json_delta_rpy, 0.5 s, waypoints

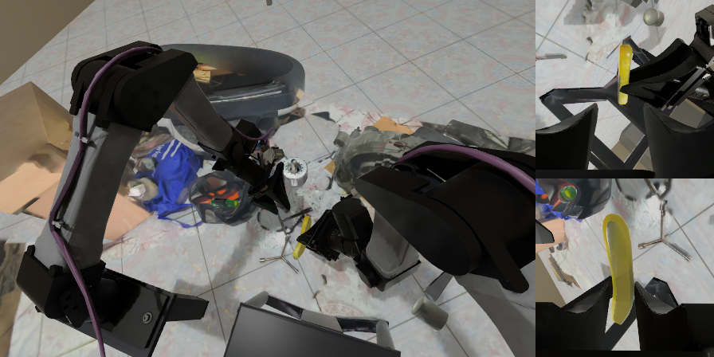R 240 29 188, 28 65 -70, -17 -69 -71, 26. L 300 107 232, -10 -75 -65, 13 -66 74, 49. Camera 83 -15 821, 43 27 -86, 29 -94 -15

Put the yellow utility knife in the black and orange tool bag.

{"right": {"position": {"x": -0.8, "y": 1.5, "z": 0.3}, "rotation": {"roll": 0.1, "pitch": 0.0, "yaw": 0.2}, "grip": 0.00}, "left": {"position": {"x": -4.8, "y": -14.8, "z": -12.2}, "rotation": {"roll": -1.5, "pitch": -0.6, "yaw": -0.4}}}
